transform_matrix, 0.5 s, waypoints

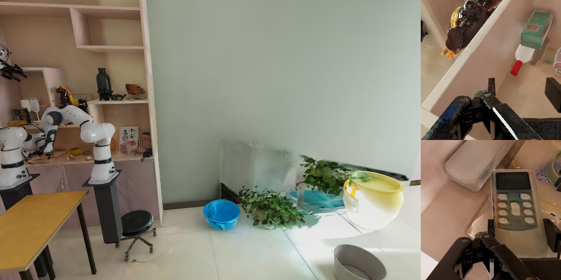R 395 437 37, 62 37 -69, 53 -85 2, 59. L 299 311 715, 61 -42 -67, 8 88 -47, 60. Camera -1484 -930 711, 95 -12 -29, -12 -99 0
right matrix: 0.584 0.526 0.618 0.395 0.374 -0.850 0.370 0.437 0.721 0.015 -0.693 0.037; gripper: 0.059
left matrix: -0.785 0.084 0.614 0.299 -0.235 0.877 -0.420 0.311 -0.573 -0.474 -0.669 0.715; gripper: 0.060

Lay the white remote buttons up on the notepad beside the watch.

right matrix: 0.599 0.506 0.621 0.400 0.357 -0.863 0.358 0.438 0.717 0.007 -0.697 0.023; gripper: 0.040
left matrix: -0.785 0.084 0.614 0.299 -0.235 0.876 -0.420 0.311 -0.574 -0.474 -0.668 0.715
